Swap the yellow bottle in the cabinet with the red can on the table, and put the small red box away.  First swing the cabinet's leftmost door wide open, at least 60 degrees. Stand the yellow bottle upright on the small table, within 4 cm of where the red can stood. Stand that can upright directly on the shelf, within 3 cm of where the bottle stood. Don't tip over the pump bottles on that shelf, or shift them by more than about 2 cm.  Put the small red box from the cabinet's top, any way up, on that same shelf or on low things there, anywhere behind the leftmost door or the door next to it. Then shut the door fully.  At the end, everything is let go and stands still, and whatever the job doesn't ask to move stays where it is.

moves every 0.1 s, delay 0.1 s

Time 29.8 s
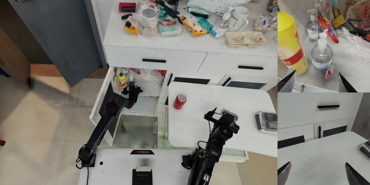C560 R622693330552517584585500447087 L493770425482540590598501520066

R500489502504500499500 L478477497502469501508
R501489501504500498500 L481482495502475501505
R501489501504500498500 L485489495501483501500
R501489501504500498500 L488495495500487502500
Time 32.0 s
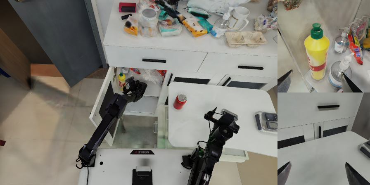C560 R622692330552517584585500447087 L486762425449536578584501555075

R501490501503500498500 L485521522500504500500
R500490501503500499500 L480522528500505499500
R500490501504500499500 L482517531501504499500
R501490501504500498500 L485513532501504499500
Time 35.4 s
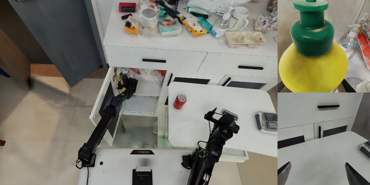C560 R622692330552517584585500447087 L473774442452536580586501551060

R501489501503500498500 L501499501
R501490501503500499500 L502499501
R500490501503500499500 L502493504503501499490
R500489501504500498500 L503486506505501498490
R500489501504500498500 L506472503505500498490
R501489501504500498500 L508458499506499498490
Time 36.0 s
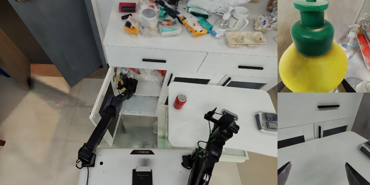C560 R622692330552517584585500447087 L473774441452536580586502551060

R501489501503500498500 L518454485506501498490
R500490501503500498500 L526450476508502497490
R500490502503500499500 L533449469511504496490
R501490501503500499500 L535451464511504496490
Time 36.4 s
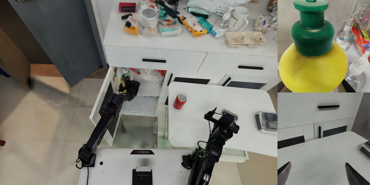C560 R622692330552517584585500447087 L482768429458540581590505544060

R501489501504500499500 L534447464511506496490
R500489501504500498500 L532441465511507496490
R500489501503500498500 L532428471511510496490
R501489501503500498500 L532420476511513495490
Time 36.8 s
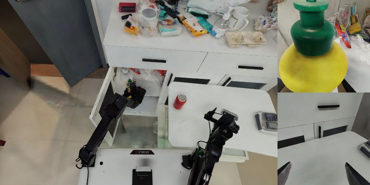C560 R622692330552517584585500447087 L493759413469541586595505532060

R501489501503500498500 L532415479510516495490
R500489501504500498500 L532414480510517495490
R500489501504500499500 L533415480509518495490
R501489501503500499500 L534417479508519496490
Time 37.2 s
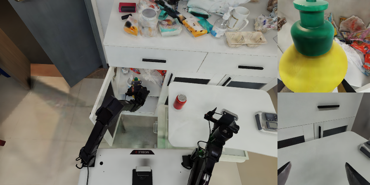C560 R622692330552517584585500447087 L507732400494538592600502506060

R501490501503500498500 L538419480507521496490
R500490502503500498500 L542420482507522496490
R500489502504500498500 L548422487507524496490
R501489501504500498500 L553422491508526495490
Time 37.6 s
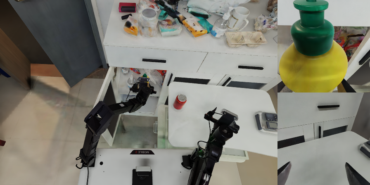C560 R622692330552517584585500447087 L522711391521539590597502476060

R501489501504500498500 L558424496509528494490
R500490501503500499500 L561426498509528494490
R500490501503500499500 L563436499508525494490
R501490501503500498500 L565448497507522495490
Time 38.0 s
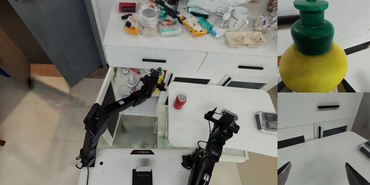C560 R622692330552517583585500447087 L544693390551536578584501445060

R501489501503500498500 L564462494506518495490
R500489501504500498500 L562466492506514494490
R500489501504500499500 L559467493507511493490
R501489501504500498500 L555466494507509492490
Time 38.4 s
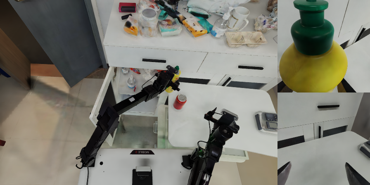C560 R622692330552517584585500447087 L567692387564539566572501430060

R501490501503500498500 L547467496507507492490
R500490502503499498500 L540469497507506492490
R500490502504499499500 L528476499506504492490
R500489502504500499500 L519483499506503492490
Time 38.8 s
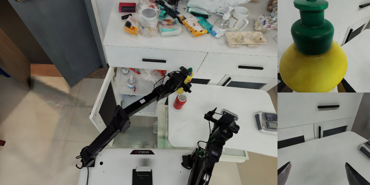C560 R622692330552517584585500447087 L582694385569538562566501425060

R500489502503500498500 L511484501506502492490
R501489501503500498500 L507481503506501491490
R501489501504500498500 L506481503506501491490
R500489501504500498500 L505486502505501492490
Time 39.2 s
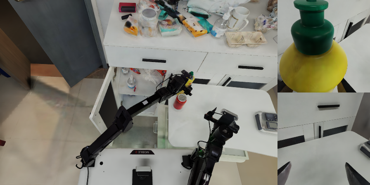C560 R622693330552518584585500447087 L584701385569539561566502424060

R500489501504500498500 L503493501503501496490
R501489501503500498500 L502500500501501499490
R501490501503500498500
R500490501503500499500 L501498499
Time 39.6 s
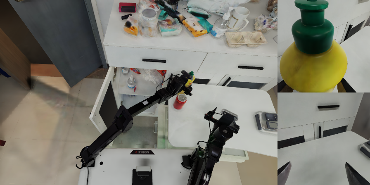C560 R622692330552517584585500447087 L584701385570537561566502425060

R500489501504500499500 L501498499
R501489501504500498500 L501498500
R501489501503500498500 L501498500
R500489502503500498500 L501498500
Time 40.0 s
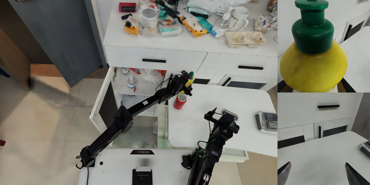C560 R622693330552518584585500447087 L584701385570537561565502424060

R500489502504500498500 L501498499
R501489501504500498500 L501498499
R501489501504500498500 L501498500
R500489501504500498500 L501498500
R500489501504500498500 L501498499
R501490501503500498500 L501498499
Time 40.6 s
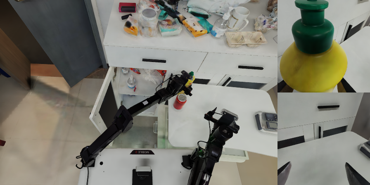C560 R622692330552517584585500447087 L584701385570537561565502424060

R501490501503500499500 L501498500
R500490501503500499500 L501498500
R500490502503500499500 L501498499
R501490501503500498500 L501498500
R501489501504500498500 L501498500
R500489501504500498500 L501498499
R500489501504500498500 L501498500
